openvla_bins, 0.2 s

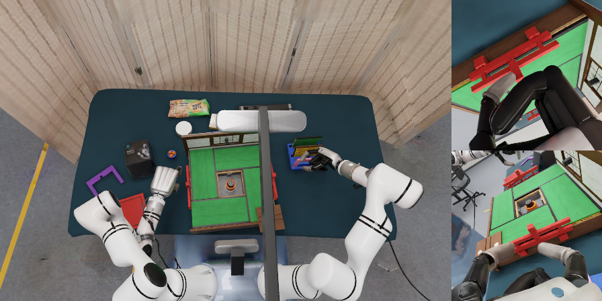R 297 53 1116, -88 33 34, 4 -65 76, 29, tips 14 94 121, 4 122 150, -8 77 94, -25 82 77, -43 75 77. L -185 114 1132, 53 12 84, 20 -98 1, 31, tips 20 94 119, 44 121 142, 34 76 79, 51 74 70, 61 80 51. Camera 1238, 1 -40 -92

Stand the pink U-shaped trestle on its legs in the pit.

136 123 140 145 156 101 69 128 128 128 128 128 128 128 128 128 128 128 128 128 128 128 118 131 134 129 131 121 97 128 128 128 128 128 128 128 128 128 128 128 128 128 128 128
